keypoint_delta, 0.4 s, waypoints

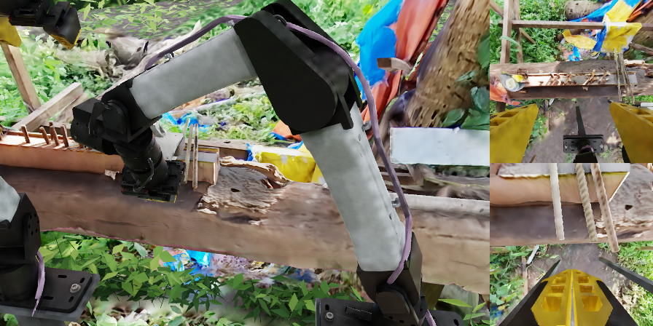R -148 452 547, 6 91 41, 99 1 -15, 0. L -352 205 670, 6 88 46, 99 1 -14, 94. Camera 516, 0 57 82, 100 0 0

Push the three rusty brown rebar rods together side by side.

R503458512467504494527504486 L500500500
